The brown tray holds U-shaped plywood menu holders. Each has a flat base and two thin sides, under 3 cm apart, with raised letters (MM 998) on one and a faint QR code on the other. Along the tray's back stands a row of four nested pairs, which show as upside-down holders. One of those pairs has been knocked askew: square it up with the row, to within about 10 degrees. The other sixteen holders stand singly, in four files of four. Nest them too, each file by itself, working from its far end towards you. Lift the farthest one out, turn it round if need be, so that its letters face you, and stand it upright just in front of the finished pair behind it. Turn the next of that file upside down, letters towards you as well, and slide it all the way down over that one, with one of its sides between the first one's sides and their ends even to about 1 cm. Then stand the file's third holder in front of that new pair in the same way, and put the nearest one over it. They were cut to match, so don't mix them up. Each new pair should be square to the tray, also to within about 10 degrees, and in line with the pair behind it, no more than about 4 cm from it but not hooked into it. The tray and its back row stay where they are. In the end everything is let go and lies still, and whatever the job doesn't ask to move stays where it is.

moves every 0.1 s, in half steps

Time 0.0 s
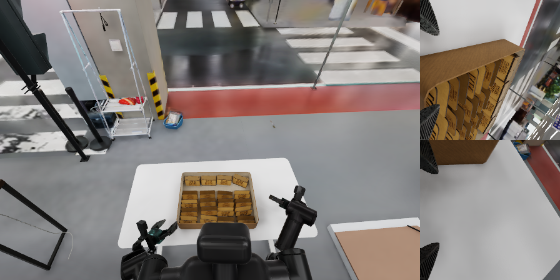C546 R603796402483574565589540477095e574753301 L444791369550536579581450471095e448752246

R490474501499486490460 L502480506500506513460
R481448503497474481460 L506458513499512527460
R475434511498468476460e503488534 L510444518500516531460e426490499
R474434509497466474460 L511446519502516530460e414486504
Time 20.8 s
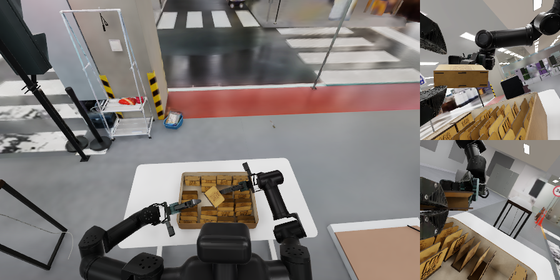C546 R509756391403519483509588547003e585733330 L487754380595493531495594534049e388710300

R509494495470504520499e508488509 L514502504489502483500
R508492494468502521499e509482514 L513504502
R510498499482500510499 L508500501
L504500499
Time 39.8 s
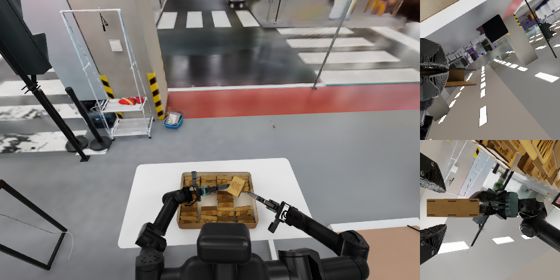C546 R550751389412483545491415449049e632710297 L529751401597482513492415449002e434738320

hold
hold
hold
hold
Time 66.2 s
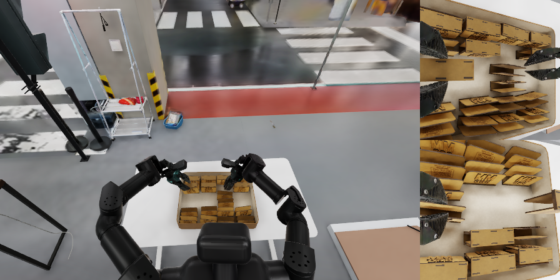C546 R520779411457589486498515599014e585711345 L467767408552585502502501400034e404683331

R504518507507502462500 L503508503497504539490
R504514507509504464500 L503504503498504523490e524492519
R502512506509504464500 L503498500e505508503
R500506503505502478500
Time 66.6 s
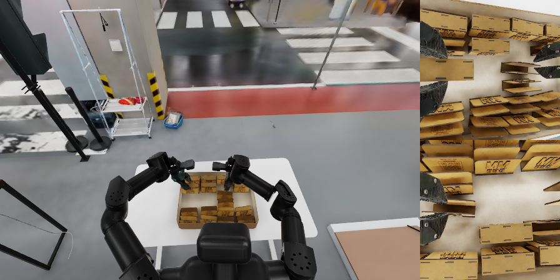C546 R521782412480598492504509599014e576708348 L467768409540592500499500400034e409680334

R501506504505502478500
R512510508509506467500
R501510504509504464500
R502510506509504464500
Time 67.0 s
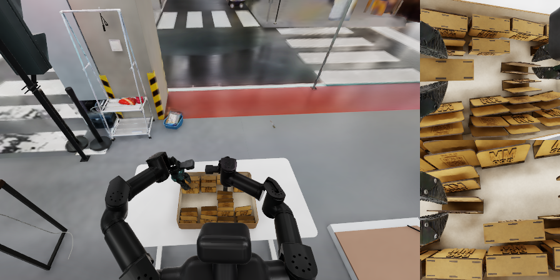C546 R522785413502600497509503600014e566705350 L467768409540592500500500400034e409681334

R505506506508502478500
R500500503502500493500
R507498505
R503498503
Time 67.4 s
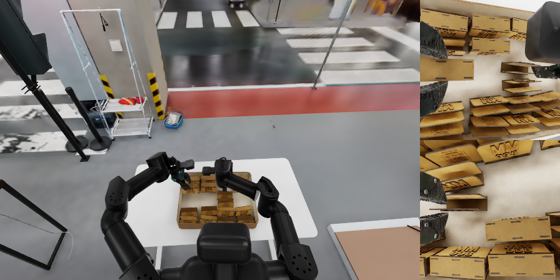C546 R522785413508600498510501599014e561705350 L467768409540592500500500400034e409681334

hold
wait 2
R503516500 L501504526
R503532500 L501506551
R502540499 L504512557500498503490
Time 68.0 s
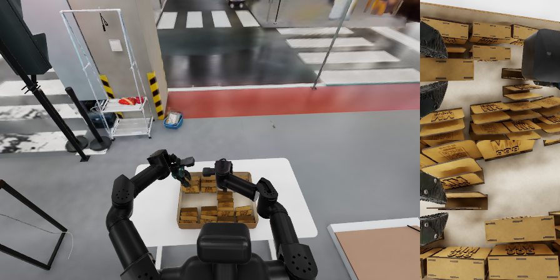C546 R523789414509600499510500600014e560706349 L467769415540592500500500400034e414683338

R499538498 L503514553
R497528497 L503526531
R497520497 L502538514
R497510500501500502487 L501550504
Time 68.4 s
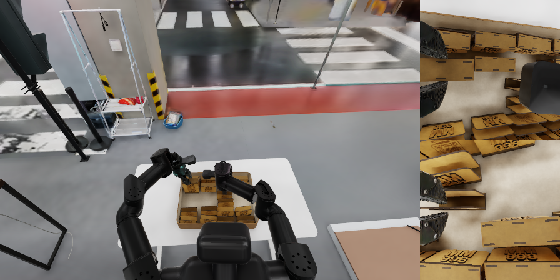C546 R523794413509600499510500600012e559708348 L467775421539592500501500400034e422688341

R499506498501500502487 L501554504
R499502498500500500492 L500560506
L501564507
R503484500 L503550503
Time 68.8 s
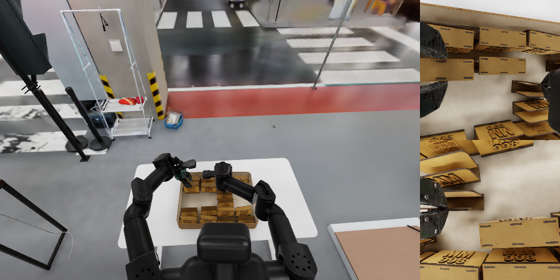C546 R522794413509600499510500600003e559708349 L467786422539592500501500400034e427695343

R503468500 L500536500
R501444504 L501518502e509522498
R501430504 L503510500
R502438506 L506504500
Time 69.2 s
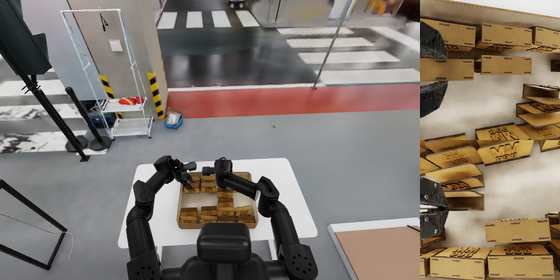C546 R522784412509600498510501600003e562704350 L467790422539592500501500400034e429699343

R502440509507498499499 L501502502500500500514
R502432509510498499499 L503502500500500500509
R502454509507498499499 L506500500502502499507
R503464513514498498499
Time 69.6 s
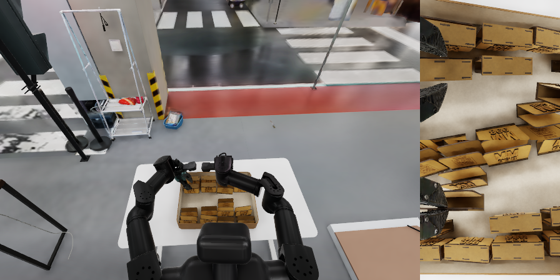C546 R522772414509599504508495600003e566699352 L467790422539592500501500400042e428699343

R503462513524496498499 L501498502
R500454518530494498499 L501476502
R500456518531494497499e530484501 L501454502
R501474510514452488499 L500446500
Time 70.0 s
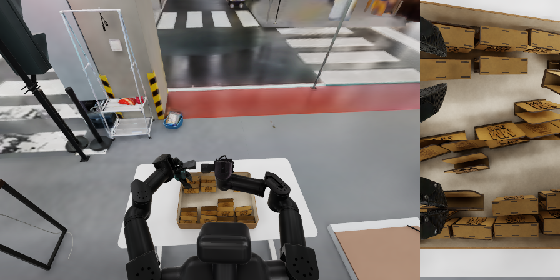C546 R521764417510596524498476597003e573696352 L467785422539592500501500400042e426696342

R500492500496418480499 L502456496
R515498503494446484499 L503474497
R510496502496448485499 L503478497
R501498502493434482499 L502478496
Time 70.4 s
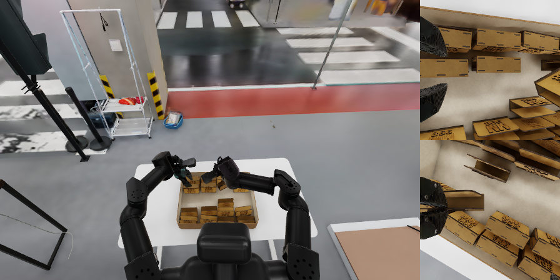C546 R521764417510596525448483584003e582691351 L467780421539592500500500400042e423692342

R510498505494442484499 L500478497
R508496506496446485499 L500482497
R505498503494442484499 L500484497
R507498505494442484499 L502484496
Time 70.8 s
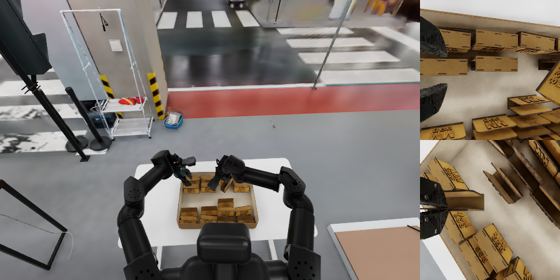C546 R521764417510596525419493558003e585687351 L467777421539592500500500400042e421690341

R508496506498462488499 L500488497
R505496506497448484499 L502490499
R501498504497454487499 L502494499
R505494509494442484499e474490506 L502490499
